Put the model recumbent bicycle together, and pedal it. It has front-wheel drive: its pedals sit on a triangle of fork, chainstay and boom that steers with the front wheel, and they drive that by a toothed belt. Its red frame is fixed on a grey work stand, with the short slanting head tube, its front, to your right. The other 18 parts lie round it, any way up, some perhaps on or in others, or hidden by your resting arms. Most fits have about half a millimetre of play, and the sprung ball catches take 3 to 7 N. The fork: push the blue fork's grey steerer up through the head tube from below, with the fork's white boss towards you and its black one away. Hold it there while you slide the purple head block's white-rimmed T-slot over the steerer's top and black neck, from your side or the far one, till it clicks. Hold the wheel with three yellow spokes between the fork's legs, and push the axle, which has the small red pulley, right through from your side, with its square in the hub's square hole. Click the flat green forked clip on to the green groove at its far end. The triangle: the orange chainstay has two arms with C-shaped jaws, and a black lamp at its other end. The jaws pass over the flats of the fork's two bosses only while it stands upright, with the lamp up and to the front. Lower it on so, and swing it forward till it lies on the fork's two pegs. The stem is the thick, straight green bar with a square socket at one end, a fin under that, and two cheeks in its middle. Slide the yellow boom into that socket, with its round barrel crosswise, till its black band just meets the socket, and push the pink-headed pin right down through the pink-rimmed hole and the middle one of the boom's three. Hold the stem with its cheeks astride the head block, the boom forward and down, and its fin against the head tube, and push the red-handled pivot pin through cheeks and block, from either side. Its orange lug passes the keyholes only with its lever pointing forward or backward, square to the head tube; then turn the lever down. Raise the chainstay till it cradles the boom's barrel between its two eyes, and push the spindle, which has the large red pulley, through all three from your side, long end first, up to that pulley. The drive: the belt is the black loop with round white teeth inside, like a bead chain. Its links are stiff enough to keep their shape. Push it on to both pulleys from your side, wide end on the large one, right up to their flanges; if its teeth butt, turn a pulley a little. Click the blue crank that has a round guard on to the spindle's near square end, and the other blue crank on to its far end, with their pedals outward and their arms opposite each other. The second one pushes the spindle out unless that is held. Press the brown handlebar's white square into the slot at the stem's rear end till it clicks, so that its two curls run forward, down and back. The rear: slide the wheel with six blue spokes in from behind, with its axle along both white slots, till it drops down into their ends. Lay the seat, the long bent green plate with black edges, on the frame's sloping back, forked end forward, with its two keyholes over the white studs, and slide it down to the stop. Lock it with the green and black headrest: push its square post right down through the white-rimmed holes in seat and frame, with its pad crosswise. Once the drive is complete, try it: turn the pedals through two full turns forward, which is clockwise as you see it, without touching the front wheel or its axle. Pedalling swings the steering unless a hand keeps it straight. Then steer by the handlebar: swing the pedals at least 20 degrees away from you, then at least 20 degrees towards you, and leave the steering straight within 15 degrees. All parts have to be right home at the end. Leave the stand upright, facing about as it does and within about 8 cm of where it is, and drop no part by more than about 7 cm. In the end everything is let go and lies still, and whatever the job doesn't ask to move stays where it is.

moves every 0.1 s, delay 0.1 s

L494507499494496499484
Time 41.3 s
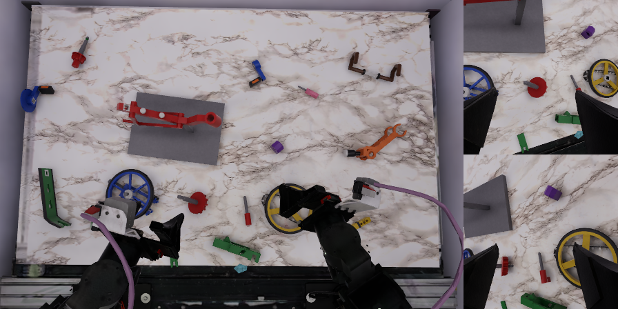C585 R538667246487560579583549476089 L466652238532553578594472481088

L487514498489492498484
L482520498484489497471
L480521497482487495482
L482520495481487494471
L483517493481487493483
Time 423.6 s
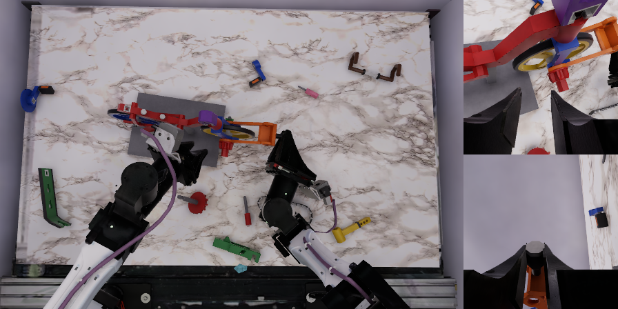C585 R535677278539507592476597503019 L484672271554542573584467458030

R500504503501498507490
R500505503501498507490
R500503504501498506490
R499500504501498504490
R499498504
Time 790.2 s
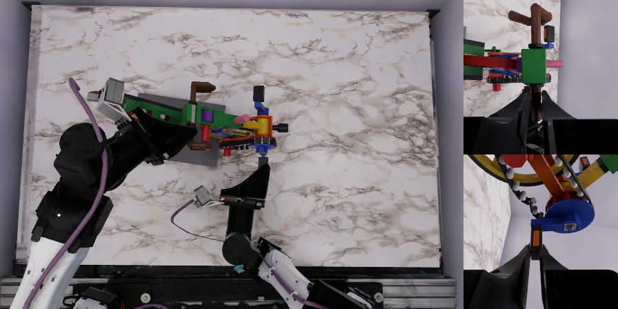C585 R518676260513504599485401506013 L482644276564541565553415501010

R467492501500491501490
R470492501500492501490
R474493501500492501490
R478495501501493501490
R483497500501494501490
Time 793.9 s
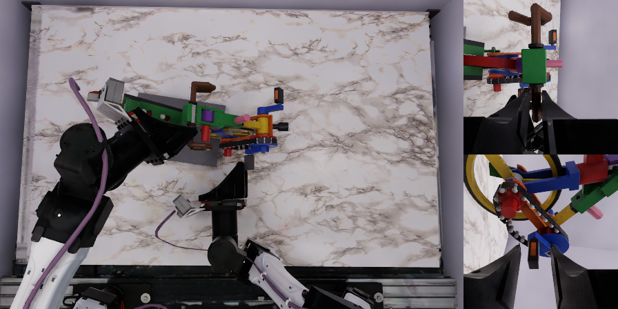C585 R506674260500504600484401504035 L482644276564541565553415501010

R513496477501508501500
R511495470501506501500
R507493458501505502500
R507490453501505504500
R509488461502506505500
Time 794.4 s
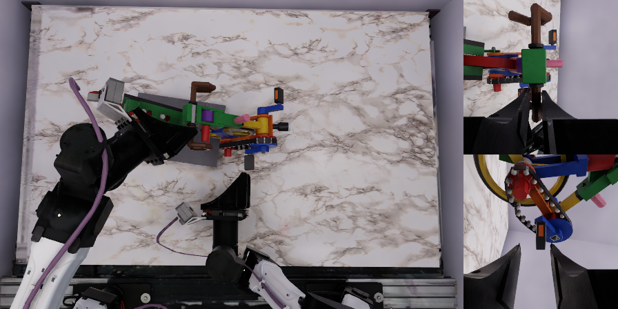C585 R507675253502505600481402505035 L482644276564541565553415501010

R512489466501507505500
R514493471501507504500
R514495472501507503500
R512495473501506503500
R511495478501506503500
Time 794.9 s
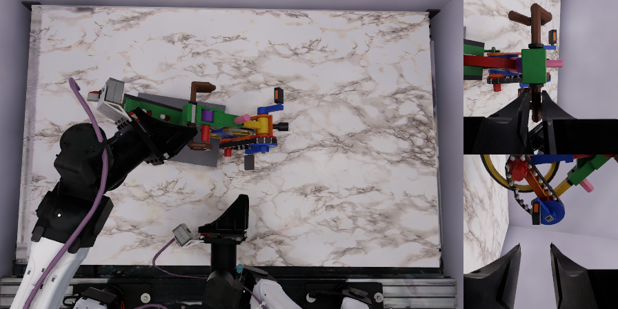C585 R506674241502504600482402504035 L482644276564541565553415501010

R512494485501506504500 L501503498497496501492
R512494490501506504500 L502505496495492501492
R512494492500505504500 L502505495495492501492
R511494493500505504500 L500505496494489501492
R510494493500504504500 L500505495493487501492
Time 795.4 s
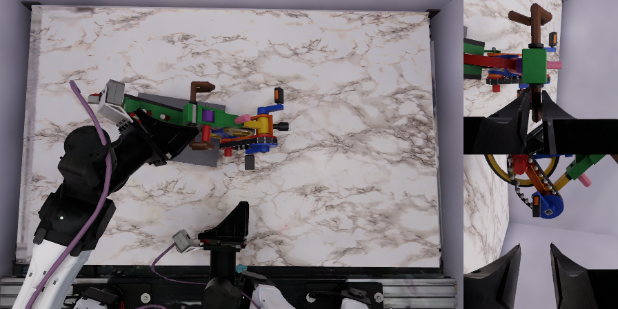C585 R506673239504504600483402505035 L483644276560542568554416505010

R510495493501504503500 L501505495493484501492
R508497494501503502500 L501505495492483502492
R506499496 L501505495492482502492
R503498498 L501505495492482501492
R501498500 L501505496493486501492
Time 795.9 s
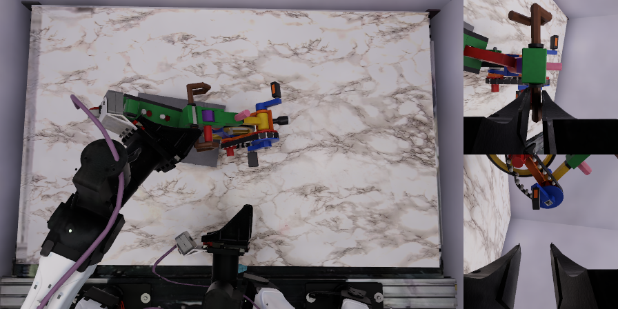C585 R509672237507503600485401504035 L484643275547546575553417518010

L500505497494491501492
L499505498495495501492
L499505498495497501492
L499505498496498502492
L499505498496498502492
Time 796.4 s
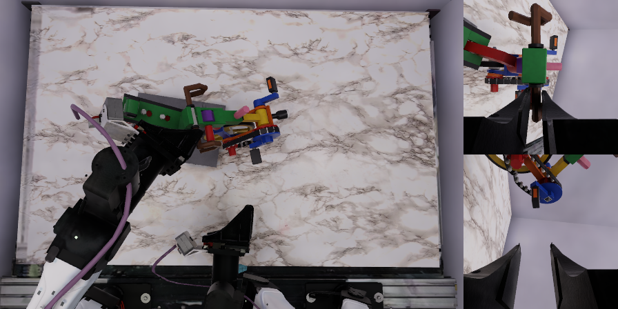C585 R509672237507503600487401504035 L484643275543548577551417523010

L499505498497498502492
L499505499497499502492
L500505500
L500505500
L500505500
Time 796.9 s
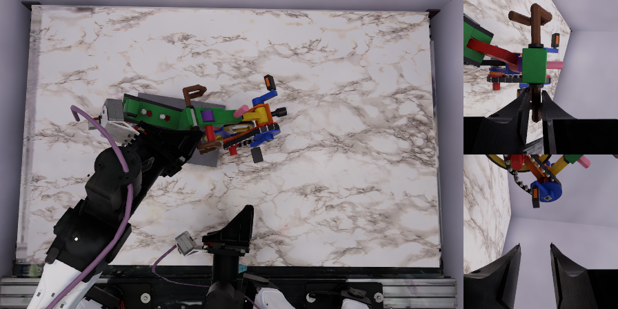C585 R509672237507503600486401504035 L484643274541549577551418526010

L500505500
L500505500
L500504500
L500504499
L500504499
L500504499
L500504499
L500504499
L500504499
L500504499
L500504499
L500504499
L500504499
L500504499
L499505499501507500492
L497506499503514499492
L497506500504518499492
L498506500505520499492
L499505499506520500492
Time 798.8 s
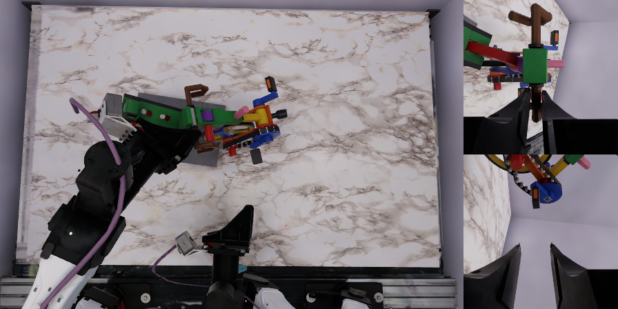C585 R509672237507503600486401504035 L483644275550547573552417518010

L499505499506520500492
L499505500506521500492
L498505500506521499492
L498505500507521499492
L499504500507520500492
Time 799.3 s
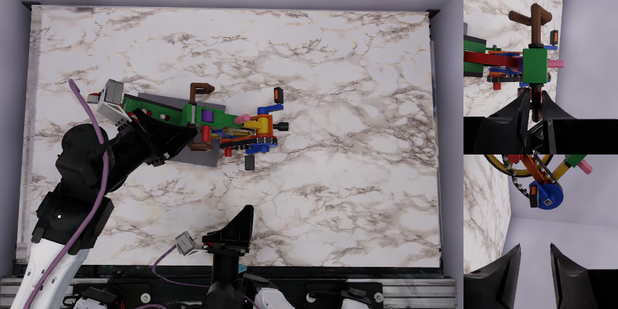C585 R509672237507503600486401504035 L482644276565541563552415501010

L499504500506520500492
L499504501506520500492
L498504502506520500492
L499503501506520500492
L499503501507520500492
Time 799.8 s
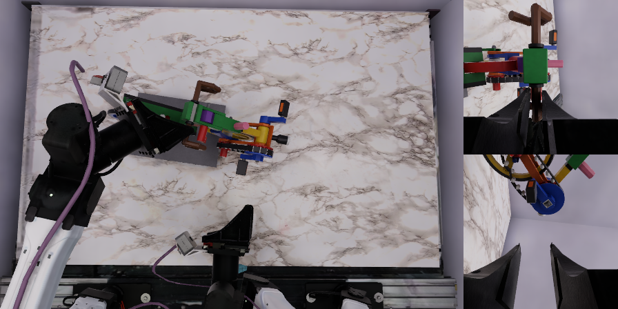C585 R509672237507503600486401504035 L481644277577537552550414486010

L499503501507520500492
L499503501507519500492
L499503501507519500492
L499503501507519500492
L498502502507519500492
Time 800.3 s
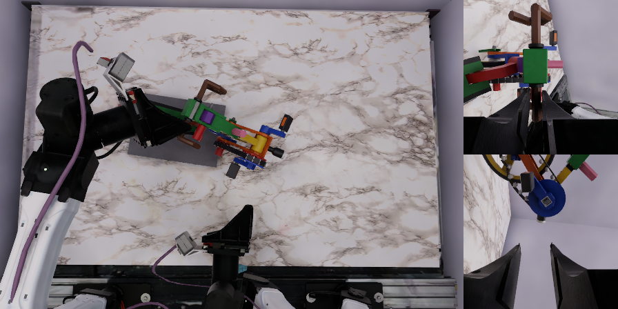C585 R509672237507503600486401504035 L480645279588533536544416469010

L499502502507519500492
L498502502507519500492
L499502500506514500492
L499502499505509500492
L499502497504504500492
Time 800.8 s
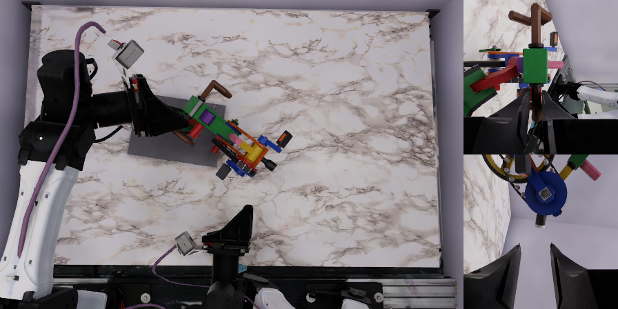C585 R509672237507503600486401504035 L480645281593531521537418457010

L499502498502502500492
L499502498
L499502498
L499502498
L499502498
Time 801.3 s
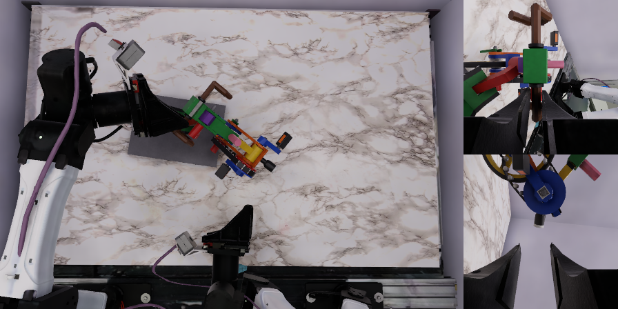C585 R509672237507503600486401504035 L480645280593530520536419454010

L499502498
L500502498
L500502499
L500501499
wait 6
L500502498498497500492
L500503497497493499492
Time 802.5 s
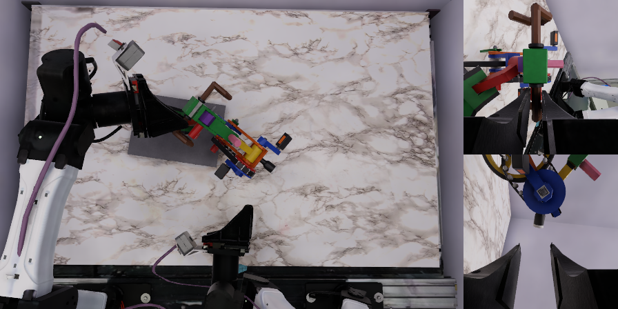C585 R509672237507503600486401504035 L480645280593530520535419454010

L500502496495488500492
L501500495494484501492
L501500497492481502492
L501499497491479503492
L502499497491478502492
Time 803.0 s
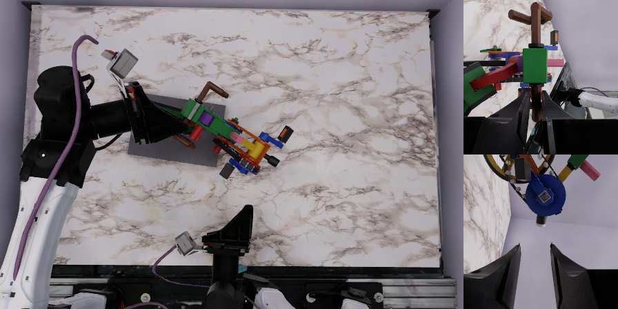C585 R509672237507503600486401504035 L480645279590529532540417462009

L502499497490478502492
L502499497491478502492
L502499497491478502492
L502500496491478502492
L502500496491478501492
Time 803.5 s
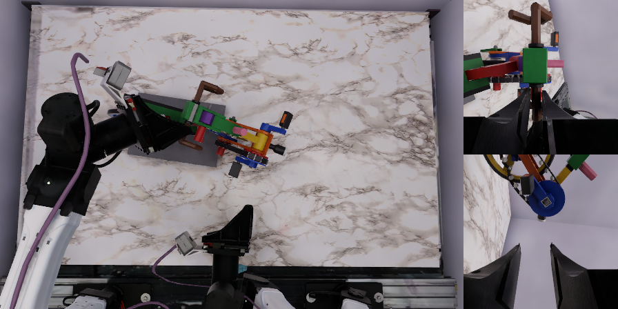C585 R509672237507503600486401504035 L481645277580534549549415478010

L502500497493484501492
L501501498494489501492
L500501499496493501492
L500501498497496501492
L500502498498496501492
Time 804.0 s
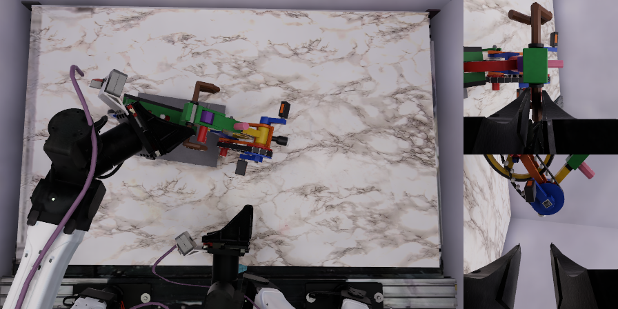C585 R509672237507503600486401504035 L481645277575536555550414488009

L500502498498497501492
L500502498498497501492
L499502499
L499502499
hold
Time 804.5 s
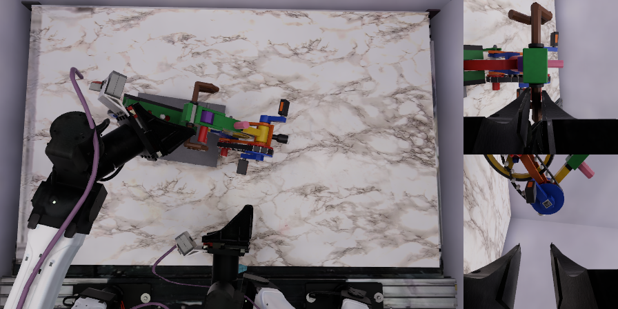C585 R509672237507503600486401504035 L481645276573537557551415490009

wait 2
L500497500501501499492
L501493501503502498492
L501493501503502498516
L501494500502502499516
L500494500502501499515
L501486504506501498500
